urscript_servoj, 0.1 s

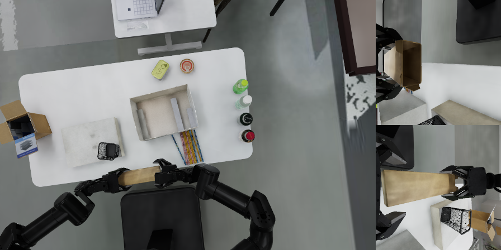R joints -52 -61 93 -112 -38 10 26, 331 -72 120, 4 77 -63, 100 -5 1, 94. L joints -28 54 -59 -124 -156 -40 36, 323 53 121, 5 -67 -74, 100 5 1, 66. Camera 470 -233 1366, 6 -2 -100, -11 -99 1
servoj([-0.9156, -1.0673, 1.6283, -1.9519, -0.6650, 0.1679, 0.4558]) # right
rq_move(30) # right
servoj([-0.4862, 0.9430, -1.0265, -2.1627, -2.7255, -0.7007, 0.6335]) # left
rq_move(98) # left

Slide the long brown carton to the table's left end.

servoj([-0.9228, -1.0806, 1.6250, -1.9689, -0.6693, 0.1767, 0.4600]) # right
rq_move(28) # right
servoj([-0.4258, 1.0199, -0.9862, -2.2052, -2.6763, -0.6791, 0.5799]) # left
rq_move(172) # left
